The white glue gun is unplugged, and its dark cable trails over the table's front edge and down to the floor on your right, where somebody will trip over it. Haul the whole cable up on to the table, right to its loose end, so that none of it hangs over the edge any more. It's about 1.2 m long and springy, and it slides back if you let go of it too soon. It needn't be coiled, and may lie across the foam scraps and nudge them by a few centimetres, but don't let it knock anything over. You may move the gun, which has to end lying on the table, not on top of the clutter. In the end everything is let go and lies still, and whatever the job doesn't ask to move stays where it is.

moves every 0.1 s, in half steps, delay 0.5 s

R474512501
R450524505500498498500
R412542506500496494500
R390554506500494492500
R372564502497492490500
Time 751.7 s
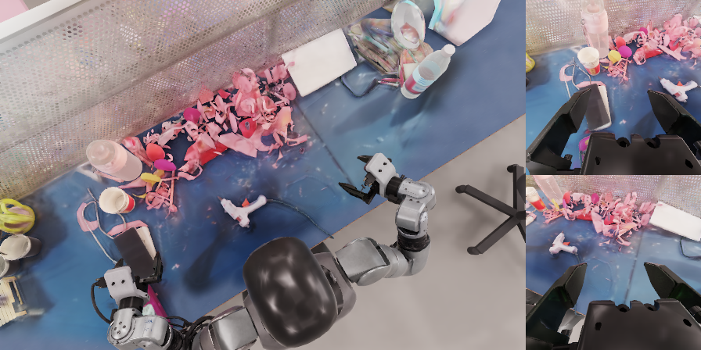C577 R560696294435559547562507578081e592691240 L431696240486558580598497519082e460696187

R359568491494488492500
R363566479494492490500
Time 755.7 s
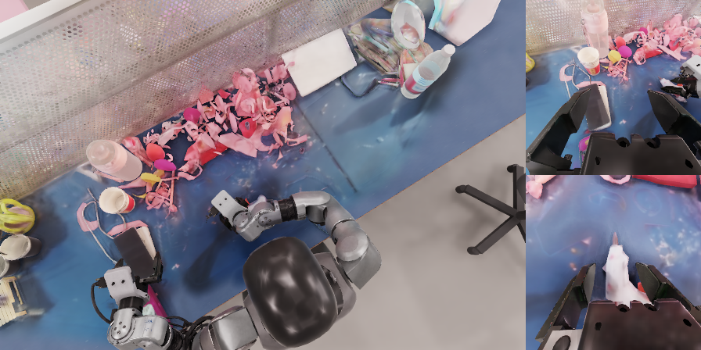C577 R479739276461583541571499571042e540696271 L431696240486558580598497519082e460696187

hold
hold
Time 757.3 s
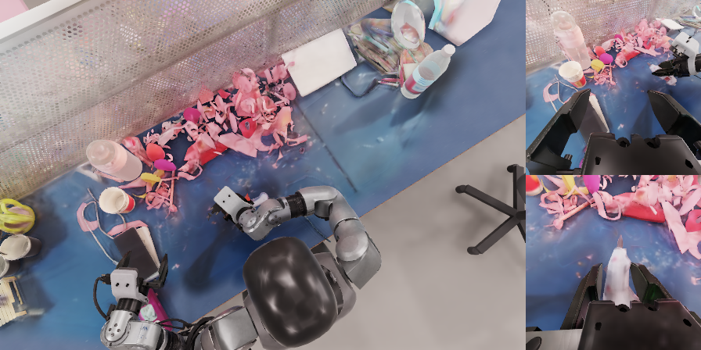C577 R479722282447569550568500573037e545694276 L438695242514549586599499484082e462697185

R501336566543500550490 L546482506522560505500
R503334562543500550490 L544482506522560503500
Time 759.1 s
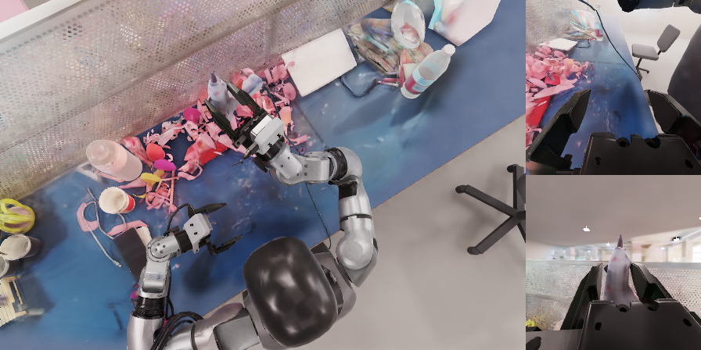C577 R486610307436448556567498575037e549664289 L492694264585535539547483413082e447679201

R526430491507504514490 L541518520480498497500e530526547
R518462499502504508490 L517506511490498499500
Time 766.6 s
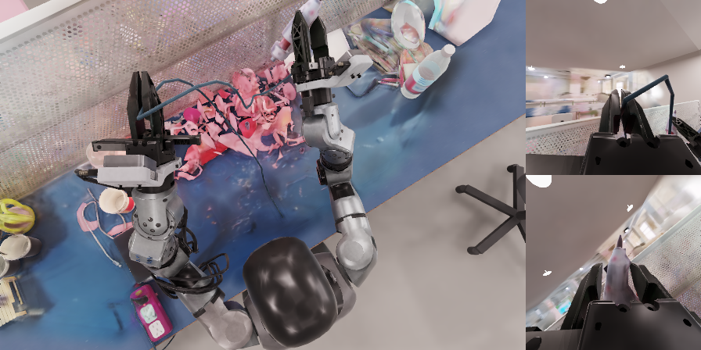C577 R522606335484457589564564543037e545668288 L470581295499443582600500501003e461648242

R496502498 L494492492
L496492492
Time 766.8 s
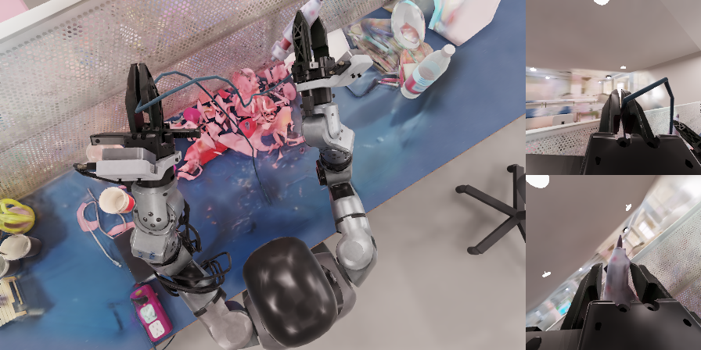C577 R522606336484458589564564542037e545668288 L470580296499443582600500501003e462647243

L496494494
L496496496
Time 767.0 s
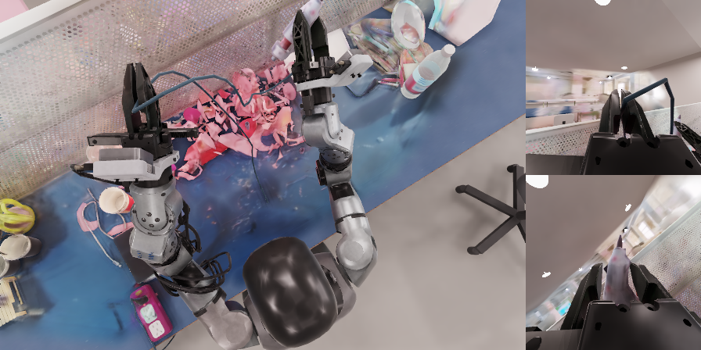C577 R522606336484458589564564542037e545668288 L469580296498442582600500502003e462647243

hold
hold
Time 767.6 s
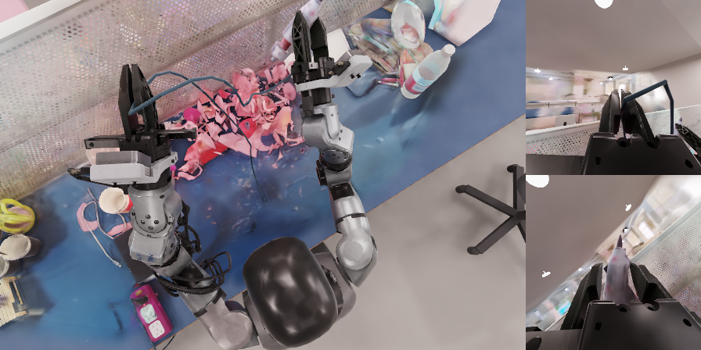C577 R522606335484458589564564542037e545668288 L469579295497442581600500503003e462646243

R527588519475524489490 L521600529472510501498
R531606520471528485490 L530626537466514504498
R535624522467532484490 L538640536462518504498
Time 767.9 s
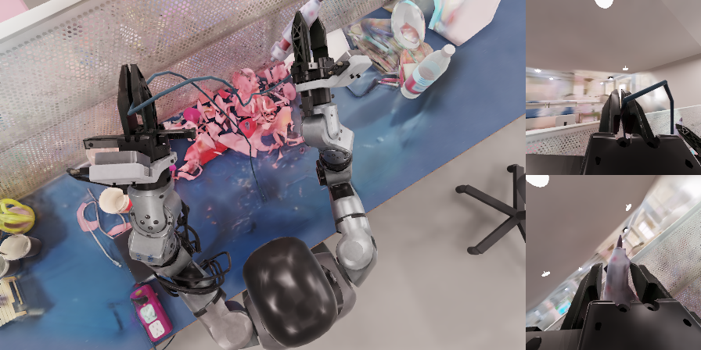C577 R522607335484458589565564542037e546669288 L469579295497441581600500503003e462647243

R539626524467536484490 L542644536460520504498
R541626524467536484490 L540644536460520502498
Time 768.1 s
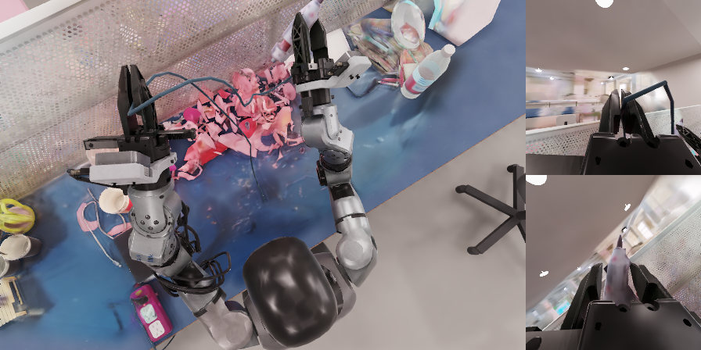C577 R523611337486462591568564537037e546671288 L468582296497444583600500503003e461649243

R543626524467538484490 L540646536460518502498e508568510
R547626520465538486490e493548472 L538646530460516504498e512568507
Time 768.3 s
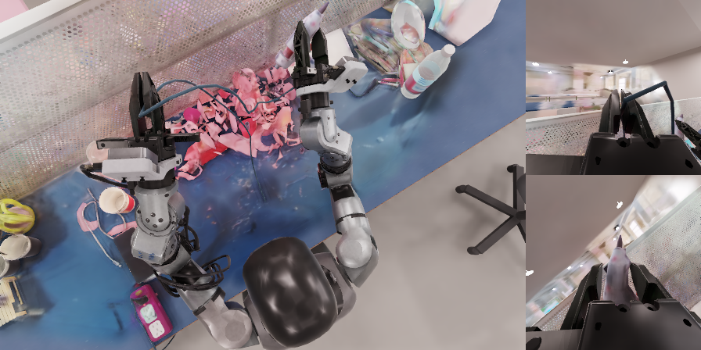C577 R525621339492471595573564525037e548675287 L469593299499453588600500501003e460654243

R551626517463538488490e486544471 L529644523462512504498
R562628507459540490490 L521644513464508506498
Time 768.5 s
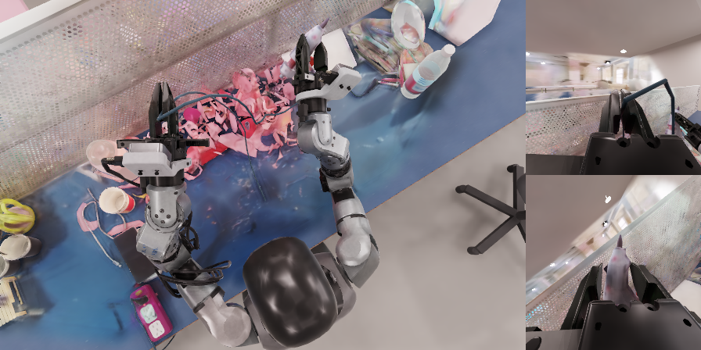C577 R528633341500482598578561511037e549680285 L472606303504464593600500496003e459660244

R576626498456542494490 L524646509464508506498
R578626490452542498490 L530650506464508508498
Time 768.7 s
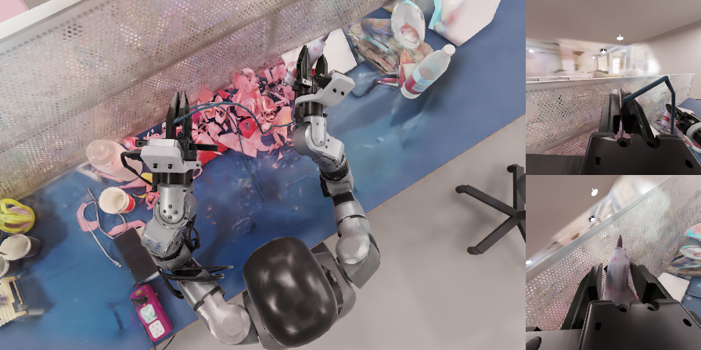C577 R532645343510493599582556496037e550685283 L474619306508476597600500492003e459666244

R579628486452540500490 L530650504464508508498
R583630482450540501490e479524475 L522648499464504506498
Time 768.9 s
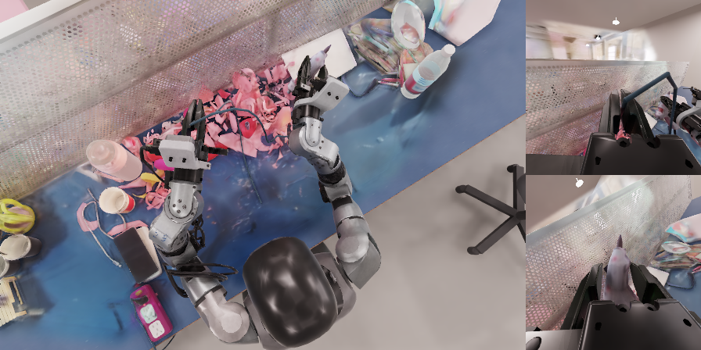C577 R534658345520504598583552481037e550689280 L477632309512488599599499488003e460672244

R581630480450542501490e473518477 L516644493464500506498
R579626480450540501490 L503638480462488502498
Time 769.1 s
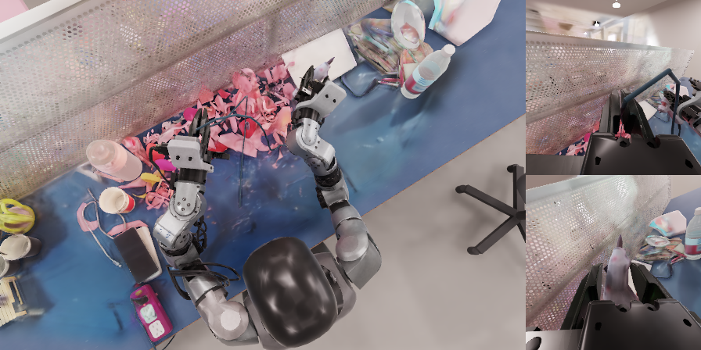C577 R541669345532516593582546464037e549692278 L478645310513498599599499487003e460678243

R579614482454538500490 L492634468462480502498e533560476
R559604479460532508490 L486630455460472498498
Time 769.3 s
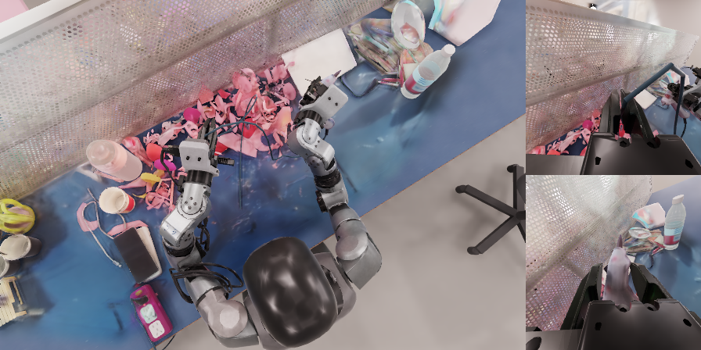C577 R547681344542530586577539449037e549695276 L480658310515510598599499485003e461683240

R547592478467530512490e486494505 L477626447462468498498
R537576478473526515490e484492505 L473622443462464498498
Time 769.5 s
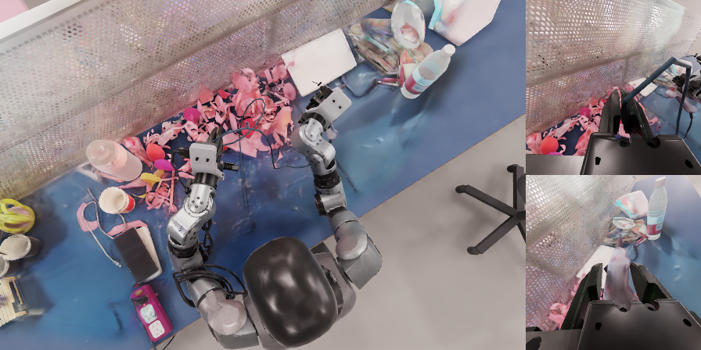C577 R553693342551544574570530435037e548696274 L481671310515520597599498485003e461688238

R531570478475522517490 L473624443462464498498
R529568479477520517490 L477616445462466496498e520534459
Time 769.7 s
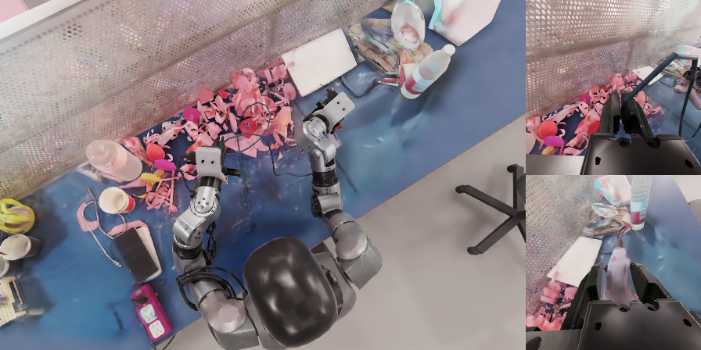C577 R560704341558554561562519424037e547697273 L479683308507532595600498494003e464694236

R525566481479520519490 L479610447464468496498e514526461
R519560485483518517490 L487598451466470492498
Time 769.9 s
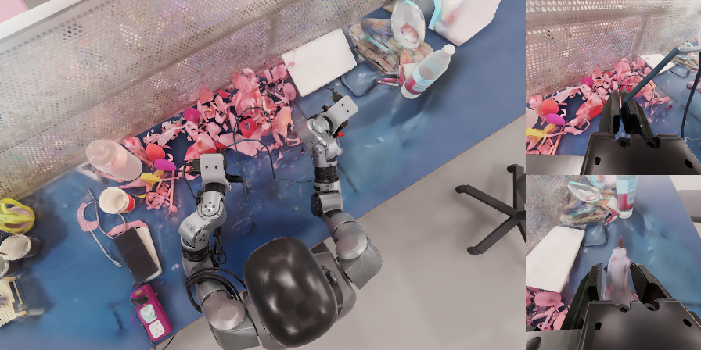C577 R565713338561563548554511416037e546697273 L477694304498543590600496504003e468699233

R515554487485516515490 L496588454469472488498
R508544494491510510490 L496576454471474485498
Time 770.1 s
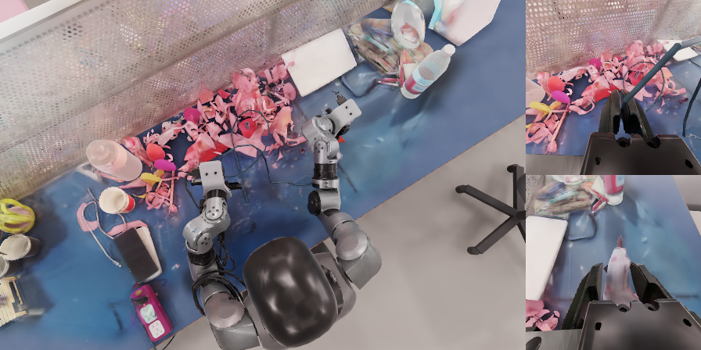C577 R567720336561570538547507412037e545696274 L473705299487553584598497517003e471703230

R504534500496506508490 L492572454473472485498
R500524504 L492566456475474485498
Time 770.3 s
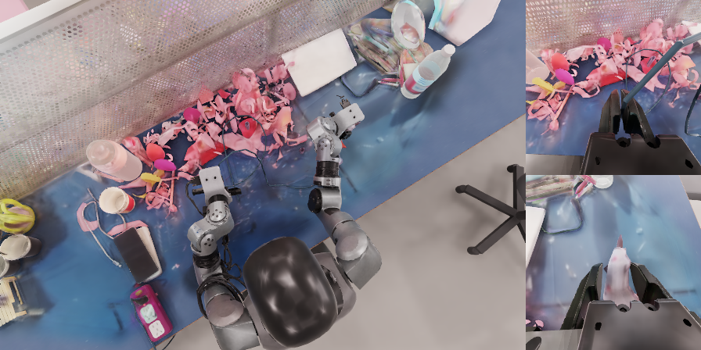C577 R570727334559575529542502409037e546695275 L470714294478562575596500529003e472706226

R500518506 L496564460477476485498
R500508508 L498548468481482489498
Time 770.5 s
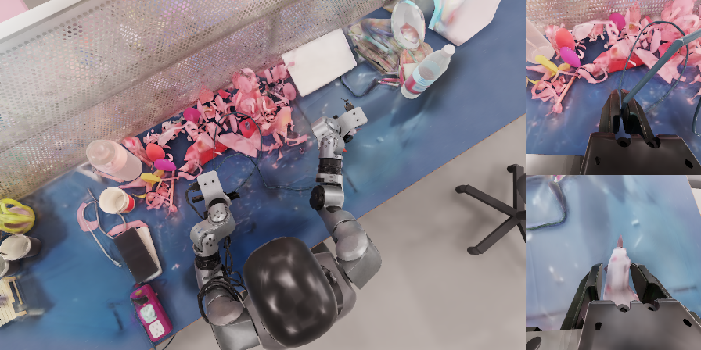C577 R572732332557579521537498407037e547694276 L469722290473569566593500538003e474707224

R500506508 L503536476486488491498
R500504504 L505522486492496494498
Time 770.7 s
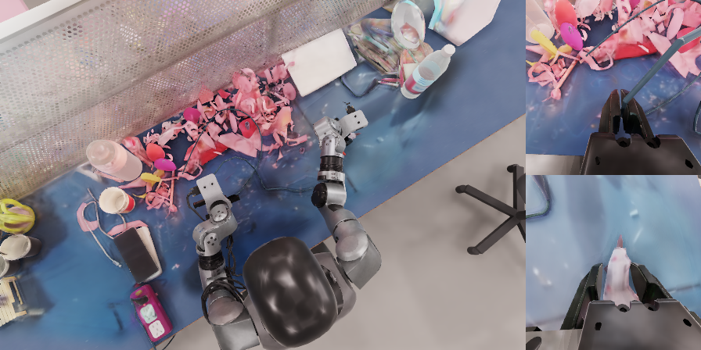C577 R572736331555582518535497406037e548693277 L467728287469575558589501546003e476709223

R498504502 L510514492496500496498
R498504500 L512508493
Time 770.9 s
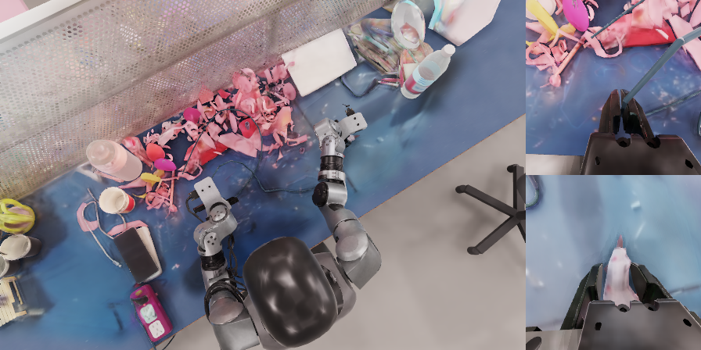C577 R572739331554583517534497406037e548693277 L466733284468580550585500553003e478709222

R498504500 L512508493
R498504498 L512508493
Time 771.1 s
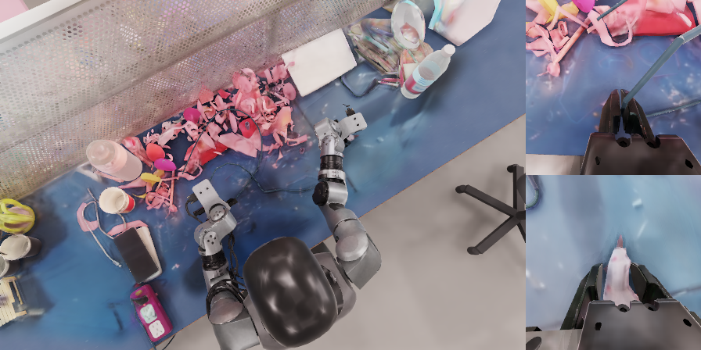C577 R572739332554582518533499406037e548693277 L465736282467583545582501557003e478710222

R498504498 L512506495
R498504500 L512504497
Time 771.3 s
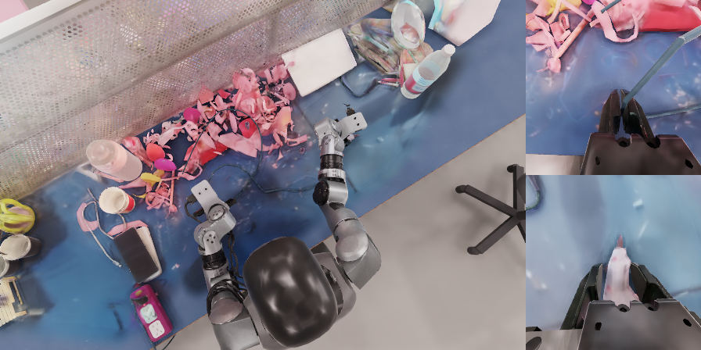C577 R572739332554582518533499406037e549692278 L465737281467584544581501558003e478710222

R498504500 L508502500
R498504498 L506502500
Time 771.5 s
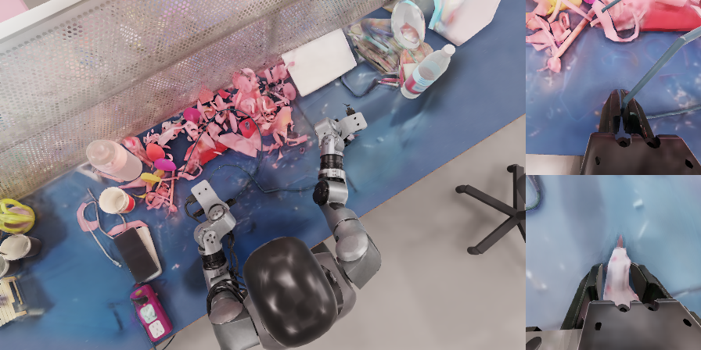C577 R572739332554582518533499406037e549692278 L465737281467584544581501558003e479710222

R498504498
R498504498
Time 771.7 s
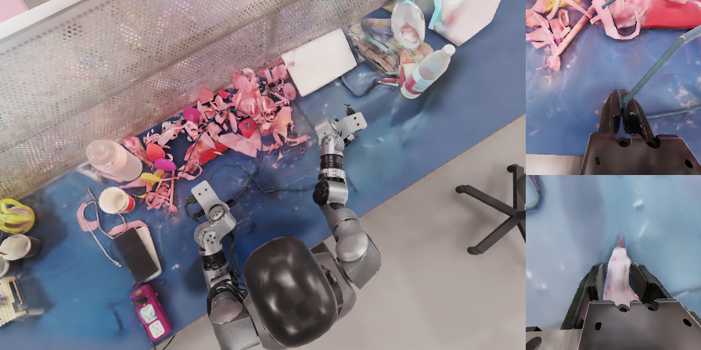C577 R572739332554582518533499406037e549692278 L465737281468584543581501559003e479710221

R498504498
R498504498
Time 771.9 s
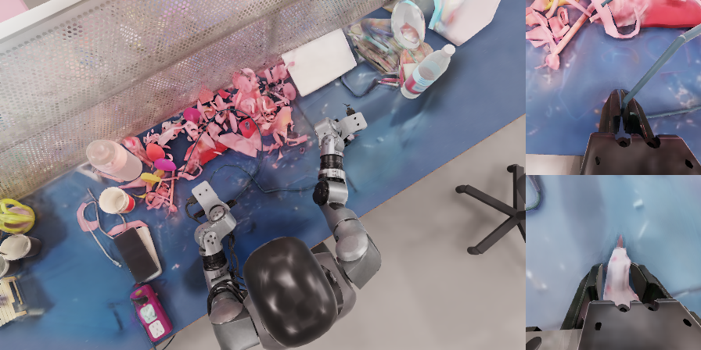C577 R572739332554582518533499406037e549692278 L465738281468584543581501558003e479710221

R498504500
R498504498498496500523 L500500500500500498540
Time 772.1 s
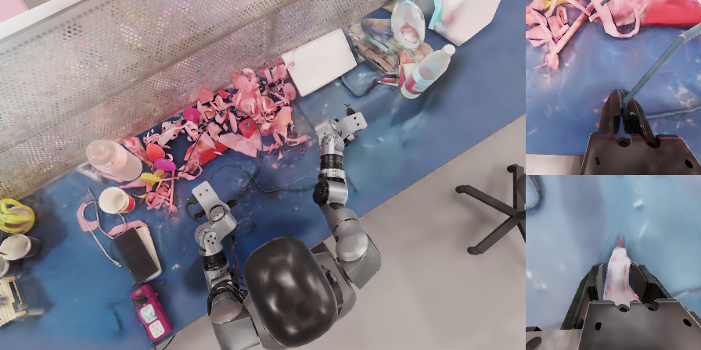C577 R572739332554582518533499406037e549692278 L465738281468584543581501558003e479710221

R498504498498496500523 L500500500500500498540
R498504498498496500520 L498500500500498500534
